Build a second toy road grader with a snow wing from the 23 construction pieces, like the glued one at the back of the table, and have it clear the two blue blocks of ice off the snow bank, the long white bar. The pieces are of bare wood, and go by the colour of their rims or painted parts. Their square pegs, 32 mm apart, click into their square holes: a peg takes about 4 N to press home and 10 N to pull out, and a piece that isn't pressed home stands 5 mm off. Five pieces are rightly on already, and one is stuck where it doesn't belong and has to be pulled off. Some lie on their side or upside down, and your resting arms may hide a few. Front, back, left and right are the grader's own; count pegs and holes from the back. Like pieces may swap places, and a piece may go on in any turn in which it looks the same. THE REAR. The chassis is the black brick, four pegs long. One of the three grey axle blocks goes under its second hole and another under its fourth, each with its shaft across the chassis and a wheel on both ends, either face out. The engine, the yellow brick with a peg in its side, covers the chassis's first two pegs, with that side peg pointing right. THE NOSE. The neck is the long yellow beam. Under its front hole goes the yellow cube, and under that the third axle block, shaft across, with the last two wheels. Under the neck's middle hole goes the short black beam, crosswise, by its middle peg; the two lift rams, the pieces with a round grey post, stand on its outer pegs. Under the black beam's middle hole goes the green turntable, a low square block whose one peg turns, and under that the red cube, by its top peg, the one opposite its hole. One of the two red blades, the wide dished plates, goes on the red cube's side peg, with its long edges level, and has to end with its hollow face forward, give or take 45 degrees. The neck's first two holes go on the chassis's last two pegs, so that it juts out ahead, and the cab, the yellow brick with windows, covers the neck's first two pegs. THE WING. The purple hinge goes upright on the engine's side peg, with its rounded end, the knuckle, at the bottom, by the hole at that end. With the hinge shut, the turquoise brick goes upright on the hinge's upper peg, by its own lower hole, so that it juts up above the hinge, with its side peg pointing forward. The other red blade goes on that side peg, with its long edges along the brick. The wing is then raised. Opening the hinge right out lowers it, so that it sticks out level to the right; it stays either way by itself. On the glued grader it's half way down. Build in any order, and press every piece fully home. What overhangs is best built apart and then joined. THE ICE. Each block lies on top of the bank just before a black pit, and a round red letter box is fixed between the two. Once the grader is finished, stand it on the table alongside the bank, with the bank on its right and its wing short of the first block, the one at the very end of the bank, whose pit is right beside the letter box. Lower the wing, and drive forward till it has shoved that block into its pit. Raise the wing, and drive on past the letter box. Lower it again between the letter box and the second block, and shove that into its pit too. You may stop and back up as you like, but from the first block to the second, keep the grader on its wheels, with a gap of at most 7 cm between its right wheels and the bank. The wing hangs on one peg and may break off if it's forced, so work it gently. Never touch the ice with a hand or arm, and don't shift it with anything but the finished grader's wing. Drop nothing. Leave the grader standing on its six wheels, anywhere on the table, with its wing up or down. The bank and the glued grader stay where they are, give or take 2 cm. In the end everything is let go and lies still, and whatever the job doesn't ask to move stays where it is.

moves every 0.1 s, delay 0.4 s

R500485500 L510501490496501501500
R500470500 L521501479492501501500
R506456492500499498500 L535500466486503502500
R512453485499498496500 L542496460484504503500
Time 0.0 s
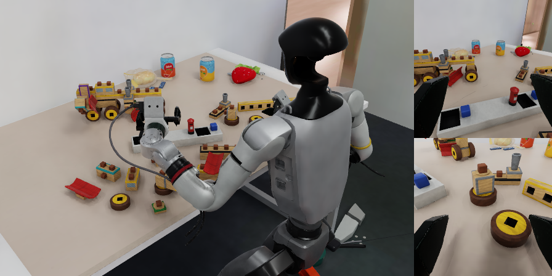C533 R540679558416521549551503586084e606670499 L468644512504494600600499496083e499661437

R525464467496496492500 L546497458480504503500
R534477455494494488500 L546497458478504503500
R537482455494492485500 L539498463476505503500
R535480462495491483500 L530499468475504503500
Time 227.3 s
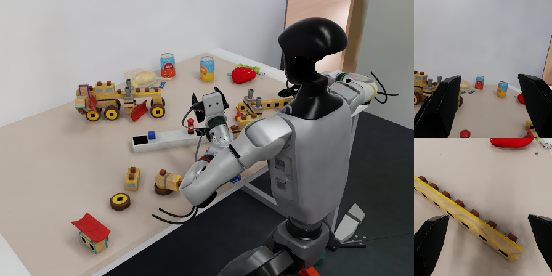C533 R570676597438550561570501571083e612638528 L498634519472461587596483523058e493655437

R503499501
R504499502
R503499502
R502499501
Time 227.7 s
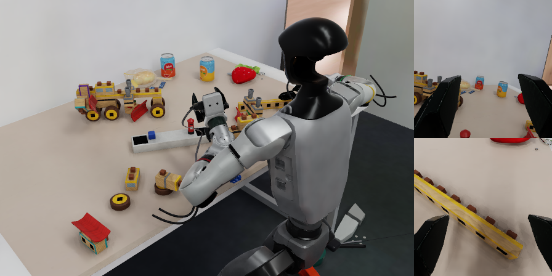C533 R571678598439550561571500571083e611639528 L498634519472461587596483523058e493655437

hold
hold
hold
hold
hold
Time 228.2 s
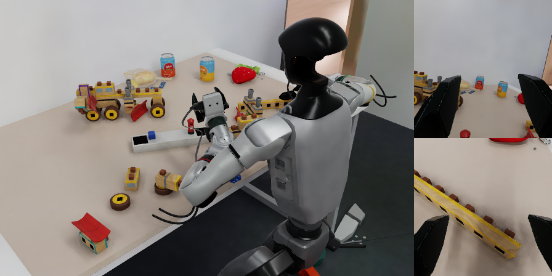C533 R571678598439550561571500570083e611640528 L498634519472461587596483523058e493655437

hold
R500510500
R500519500
R500524501
R499524500
R499519500
R499515499
R491509491500500499500
R481505482
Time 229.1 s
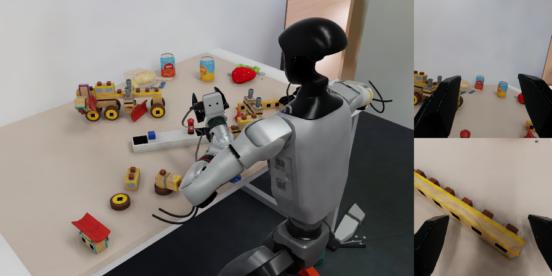C533 R572683598439550562572501570083e609643528 L498634519472461587596483523058e493655437

R475502473500501501500
R475498470500503503500
R476497469500506503500
R476496470500508503500
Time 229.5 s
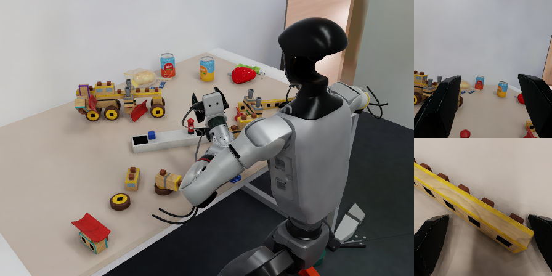C533 R571688597441551563572499569083e608645527 L498634519472461587596483523058e493655437

R479496472500509502500
R482497474500509502500
R484498477499507502500
R486499480499506502500
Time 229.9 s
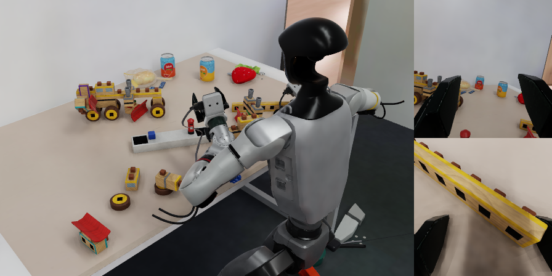C533 R566689587445551566576498565083e614645523 L498634519472461587596483523058e493655437

R490500485499504501500
R492502487499503501500
R495503490
R495503492
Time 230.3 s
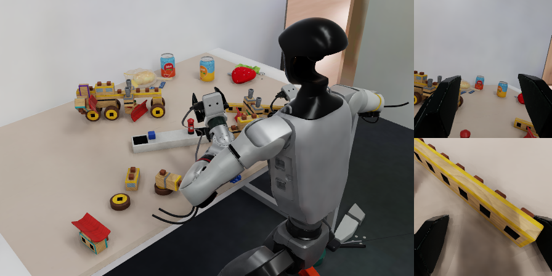C533 R561688580452550573583498556083e616646521 L498634519472461587596483523058e493655437

R496503494
R496503495
R496503495
R496503495
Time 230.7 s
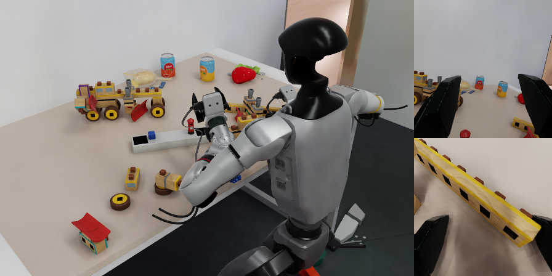C533 R559687577455549575586499552083e616647520 L498634519472461587596483523058e493655437

R497502496
R498501498
hold
hold
